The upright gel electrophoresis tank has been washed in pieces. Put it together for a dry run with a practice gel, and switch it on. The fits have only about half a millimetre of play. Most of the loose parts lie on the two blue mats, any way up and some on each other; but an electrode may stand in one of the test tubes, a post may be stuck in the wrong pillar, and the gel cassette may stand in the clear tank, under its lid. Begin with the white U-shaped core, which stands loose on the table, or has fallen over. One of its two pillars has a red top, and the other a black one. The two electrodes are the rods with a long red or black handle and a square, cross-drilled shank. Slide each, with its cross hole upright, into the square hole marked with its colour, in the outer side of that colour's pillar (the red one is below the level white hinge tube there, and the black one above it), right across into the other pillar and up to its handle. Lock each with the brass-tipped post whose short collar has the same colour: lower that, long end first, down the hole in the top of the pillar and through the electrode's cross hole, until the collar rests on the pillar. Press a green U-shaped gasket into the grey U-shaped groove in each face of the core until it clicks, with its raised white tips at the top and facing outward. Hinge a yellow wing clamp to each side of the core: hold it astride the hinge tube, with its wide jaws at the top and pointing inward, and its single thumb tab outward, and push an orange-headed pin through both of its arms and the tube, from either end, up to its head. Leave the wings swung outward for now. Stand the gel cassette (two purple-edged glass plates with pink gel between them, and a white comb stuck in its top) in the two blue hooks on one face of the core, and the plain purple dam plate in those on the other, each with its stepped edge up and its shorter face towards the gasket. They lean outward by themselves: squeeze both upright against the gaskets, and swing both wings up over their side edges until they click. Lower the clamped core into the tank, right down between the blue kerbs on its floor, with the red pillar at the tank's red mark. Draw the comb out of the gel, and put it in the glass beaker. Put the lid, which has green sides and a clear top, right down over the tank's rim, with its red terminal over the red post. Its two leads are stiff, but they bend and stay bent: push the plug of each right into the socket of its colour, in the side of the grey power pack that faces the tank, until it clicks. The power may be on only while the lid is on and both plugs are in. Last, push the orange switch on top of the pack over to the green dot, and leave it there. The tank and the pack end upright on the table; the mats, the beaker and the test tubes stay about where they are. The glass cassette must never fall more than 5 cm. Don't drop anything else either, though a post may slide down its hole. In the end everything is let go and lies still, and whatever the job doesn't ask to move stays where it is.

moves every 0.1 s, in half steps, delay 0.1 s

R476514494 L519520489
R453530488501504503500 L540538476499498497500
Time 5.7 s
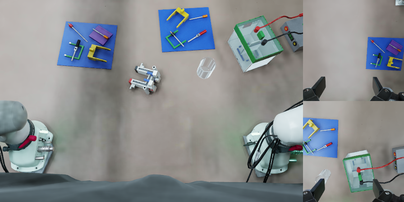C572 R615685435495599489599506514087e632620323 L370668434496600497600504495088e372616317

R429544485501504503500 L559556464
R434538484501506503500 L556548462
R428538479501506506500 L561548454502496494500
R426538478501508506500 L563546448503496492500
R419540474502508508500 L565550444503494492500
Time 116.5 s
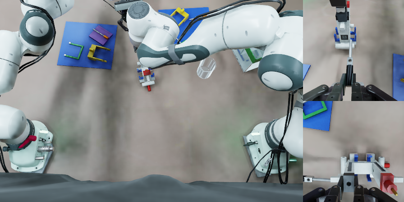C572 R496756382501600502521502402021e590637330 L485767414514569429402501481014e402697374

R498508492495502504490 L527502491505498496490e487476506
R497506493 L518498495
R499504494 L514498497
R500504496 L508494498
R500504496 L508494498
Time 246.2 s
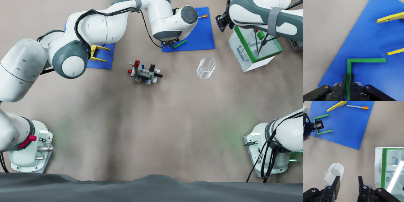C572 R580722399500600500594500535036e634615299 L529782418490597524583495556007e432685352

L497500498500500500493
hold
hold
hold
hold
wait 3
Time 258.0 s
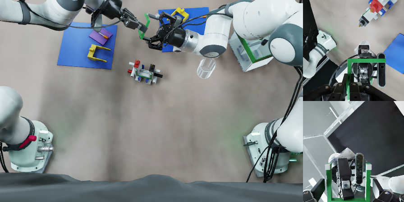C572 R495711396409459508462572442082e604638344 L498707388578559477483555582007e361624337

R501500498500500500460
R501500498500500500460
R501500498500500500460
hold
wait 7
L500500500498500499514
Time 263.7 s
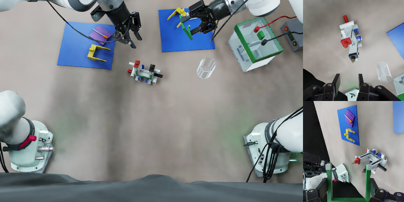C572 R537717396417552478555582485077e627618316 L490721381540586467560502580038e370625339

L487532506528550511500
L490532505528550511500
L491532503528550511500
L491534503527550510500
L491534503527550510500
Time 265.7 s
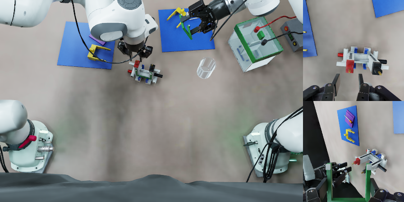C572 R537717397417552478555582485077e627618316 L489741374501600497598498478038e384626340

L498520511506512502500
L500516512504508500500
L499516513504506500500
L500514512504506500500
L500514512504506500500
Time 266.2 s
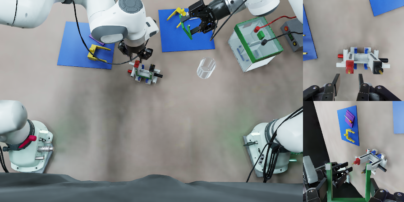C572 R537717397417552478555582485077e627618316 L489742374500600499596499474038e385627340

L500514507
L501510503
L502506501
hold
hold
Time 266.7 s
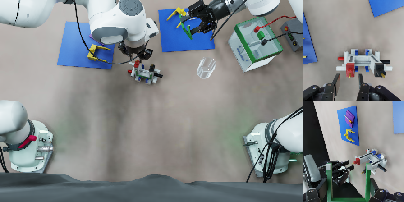C572 R537717397417552478555582485077e627618316 L489745375500600500596500471038e385627341

L499496502
L499496502
L499496502
L499496502
L499496502
L499496502
L499496502
L499514502
L499530502
L500542500
L500544496
L502544489
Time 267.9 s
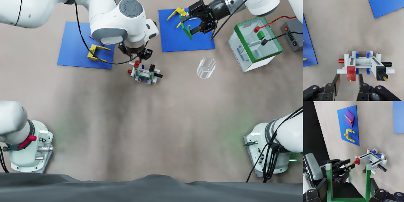C572 R537717397417552477555582485077e627618316 L488747376500600501595500470038e386628342

L502540489
L504538491497494501500
L503532492497494501500
L503530492
L504528493
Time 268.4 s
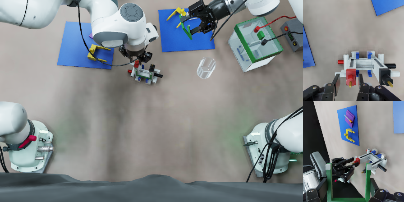C572 R537717397417552477555582485077e627618316 L488752376499600501595501470038e387630344

L504530493
L504526493
L503522492
L503516492
L502512494
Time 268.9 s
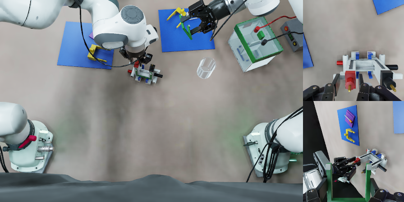C572 R537717397417552477555582485077e627618316 L488755376499600501595501470038e388631346

L502510494
L502510494
L502510494
L502510494
L502506497
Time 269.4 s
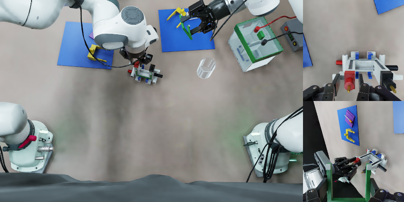C572 R537717397417552477555582485077e627618316 L489756375500600500596501472038e388632346

hold
hold
hold
hold
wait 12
L497500501500500500462
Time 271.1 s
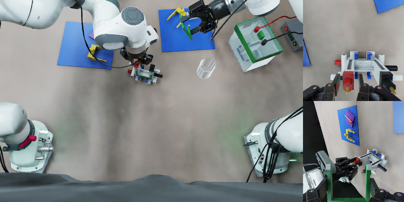C572 R537717397417552478555582485077e627618316 L489756375500600500596500472038e388632347

L497500501500500500462
L497500501500500500462
L498500499500500500479
L498498499500500500479
L498498499500500500479
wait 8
R487508491511488502490 L498490499
R475514484522478507490 L498480499
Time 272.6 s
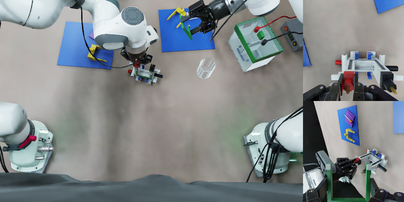C572 R537717397417552477555582485077e627618316 L489756375500600500596500472021e388632347

R463522476531468508490 L492476495510510495490
R457530475534464510490 L484474487519518489490
R453536477534462510490 L478480483528528482490
R450542477533462512490 L468486484536532481490
R447542482535462513490 L460490484541534481490
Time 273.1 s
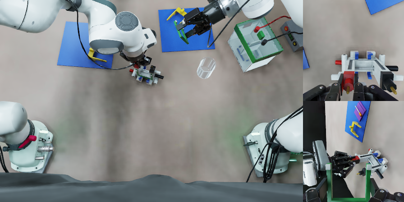C572 R532719390419551472550586513077e625618317 L489754373507600507593496465021e386628341

R444540487533462515490 L459492486541534481490
R442536491532462516490 L464488489541534481490
R439536491534462517490 L469486489542534479490
R439536491533462519490 L472484492542532479490
R438536489532462521490 L480484494536526481490
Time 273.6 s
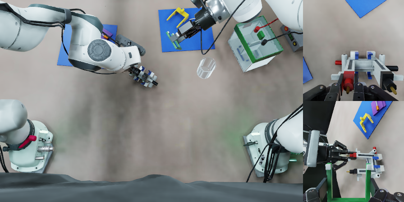C572 R525724384422551464535583543077e621620321 L483755369523594526582496443021e385620326

R452528497522474514490 L487484494527520484490
R451530499521474516490 L497482493523518484490
R461522506514484511490 L506482494517514485490
R457524501519478515490 L505482492522518481490
R449528493521474519490 L511488498517514485490
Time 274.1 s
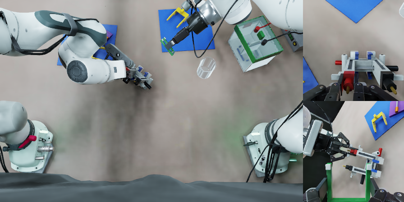C572 R519728381425551458518578560077e617622325 L477755366535586538573500431021e386618319

R443532489525468524490 L514494500511510486490
R438536486527466525490 L521500501508506491490
R435540486528466527490 L522504502504502493490
R434540488529466528490 L522504502
R434540488528466530490 L522504502
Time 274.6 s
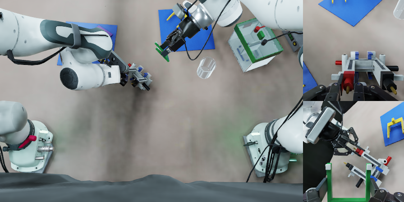C572 R513732376427548451494566575077e613625329 L476756366541582541569502428021e386618319

R435538486527468532490 L521504501
R435538486527468532490 L521504501
R435540486526468533490 L521504501
R436540485526470533490 L521504501
R433540485525470535490 L522504500
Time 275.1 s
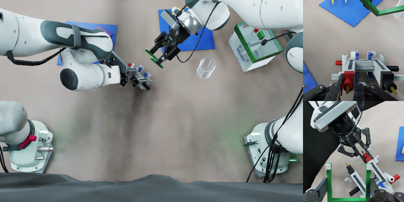C572 R505736370430544444465547581077e608630334 L476756366541581542569502428021e386618319

R434540484525470535490 L520504499
R434540484524472537490 L517502496
R434540484524472537490 L512502496
R436542485524474540490 L505502496
R437542483524474540490 L499502497
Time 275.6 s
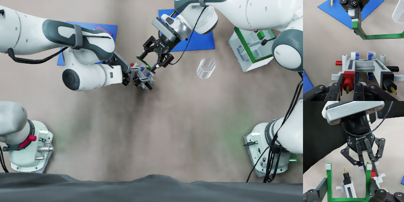C572 R496741365432539438442522578077e603635340 L479756366542580541569501428021e386619322

R446550491519480534490 L498502496
R456556498514484526490 L495502497
R470558509508490517490 L495502497
R481556514502496511490 L495502497
R487550516 L495502497
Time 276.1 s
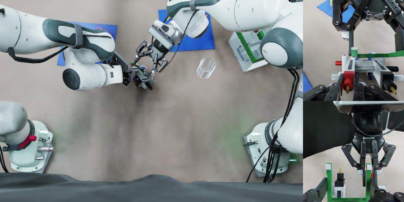C572 R491747362433535434430502572077e599642344 L479756366543580541569500428021e386619322

R490538515 L495502497
R490532515 L495502497
R492528516 L495502497
R492530516 L495502497
R493534515 L495502497
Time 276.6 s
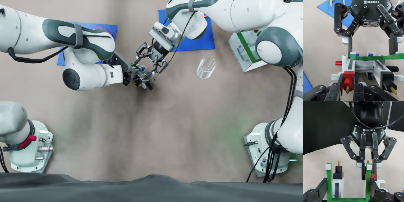C572 R492752363433534434430500571077e597645347 L479756366543580541569500428021e386619322

R495536516 L495502497
R493534515 L495502497
R492530512 L495502497
R491524511 L495502497
R492520509 L495502497
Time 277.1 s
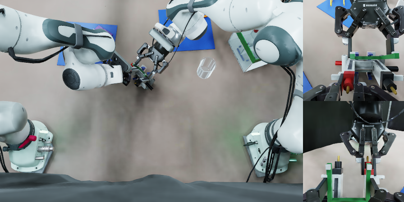C572 R492754364433534434430500572077e597647348 L479756366543581541569500428021e386619322

R492518509 L497502498
R492518509 L497502498
R492518509 L497502498
R492516505 L497502498
R493510503 L497502498
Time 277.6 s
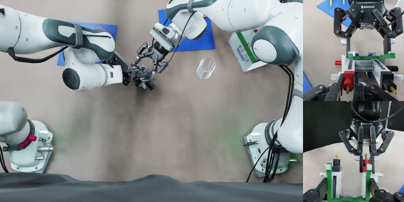C572 R492756365432533434430501572077e596648349 L479756366543581541569500428021e386619322

R494504498 L497502498
R497498498 L497502498
R498494496 L497502498
R501494498 L496502500
R503494499 L496502500
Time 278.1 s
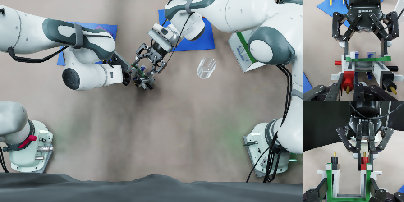C572 R490757366433533434430501571077e595650350 L479756366543581541569500428021e386619322

R504496500 L497502498
R504496500 L496502500
R504494498 L496502500
R504494498 L496502500
R504496498 L496502500
R505498496 L496502500
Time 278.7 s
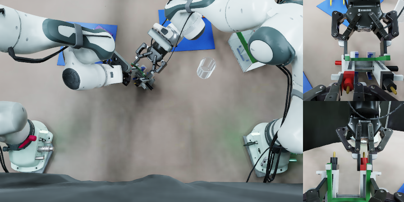C572 R490757366432533434430500572077e595650350 L479756366543581541569500428021e386619322

R505500496 L496502500
R505502496 L496502500
R504502498 L496502500
L496502500
L496502500
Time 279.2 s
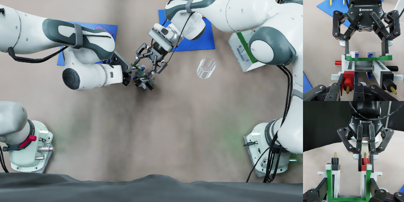C572 R491757365433533434430501571077e595649350 L479756366543581541569500428021e386619322

L496502500
L496502500
R502508504 L496502500
R506516506501502498490 L496502500
R507520507 L496502500
R507522507504502498490 L496502500
R506524509508500495490 L496502500
R505524508508500495490 L496502500
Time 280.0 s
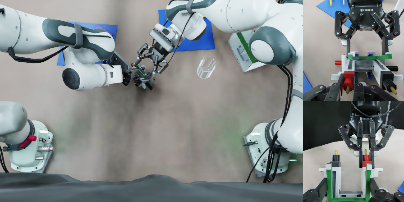C572 R492758366432534435431501572077e596649350 L479756366543581541569500428021e386619322

R503522502510498492490 L496502500
R504520498513494487490 L496502500
R506520494514492483490 L496502500
R508518491516490479490 L496502500
R508514491512490482490 L496502500
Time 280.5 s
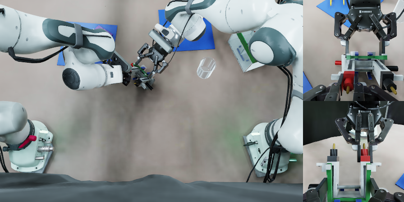C572 R492761367433540437431501573077e595649349 L479756366543581541569500428021e386619322

R507510493509492487490 L496502500
R509510494505494492490 L496502500
R511512498504494493490 L496502500
R513514499503494492490 L496502500
R511514498504494493490 L496502500
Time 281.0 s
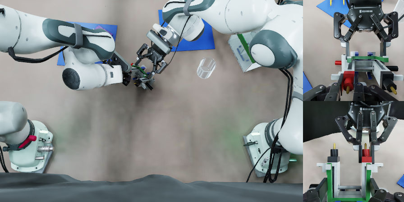C572 R492761366436544437430501572077e594647347 L479756366543581541569500428021e386619322

R506510499503496495490 L496502500
R501506498 L496502500
L496502500
L496502500
L496502500
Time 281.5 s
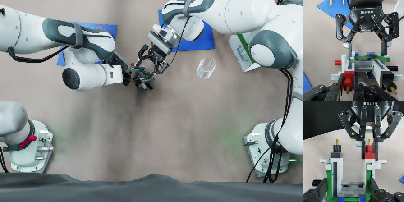C572 R494762366439547436429502570077e594647346 L479756366543581541569500428021e386619322

L496502500
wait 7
R496502500
R495504497
R492506495
R490508493
R490510493
R490510493
R493510496
R494512498
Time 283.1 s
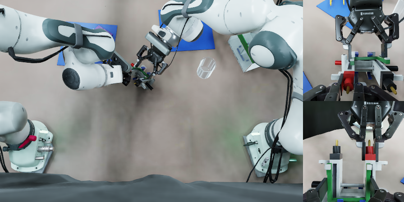C572 R493762365439547436429502570077e594647346 L479756366543581541569500428021e386619322

R496512500
R497514501
R496514502
R496516502
R495516504
R494514506
R492514505
R491512506
R490512508
R490510508
R491512506
R492512505
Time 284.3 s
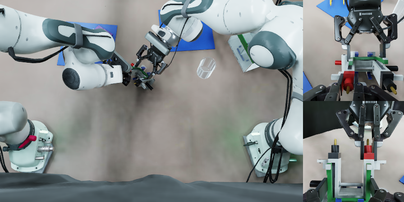C572 R492763366439548437429502570077e593648346 L479756366543581540569500428021e386619322

R493512503
R493512503
R493510503
R494508501
R497506501
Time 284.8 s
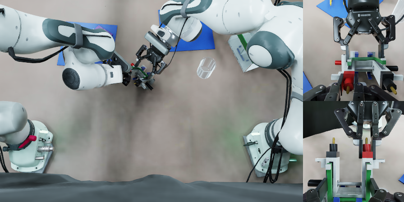C572 R492763366439547437429502570077e593649347 L479756366543581540569500428021e386619322

R498504503
R498504503
R500504504
R500504504
R500504504
R500504504
R500504504
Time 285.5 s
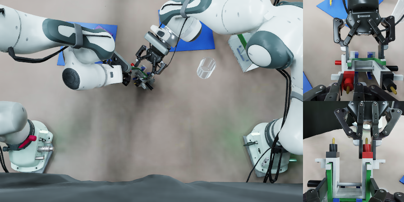C572 R492764366439546436429502570077e593649347 L479756366543581540569500428021e386619322

R500504504
R500504504
R500504504503502499490
R501504503506504499490
R499504502508506498490
R497506501508508498490
R497506498511508498490
R497506498512508496490
R497506498513508494490
R496506495514506493490
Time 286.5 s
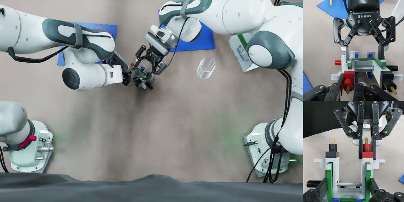C572 R491764366439548437429502571077e593648347 L479756366543581540569499428021e386619322

R496506495516506489490
R496506495518506488490
R494506494519504486490
R495506492520504484490
R497506493516504486490
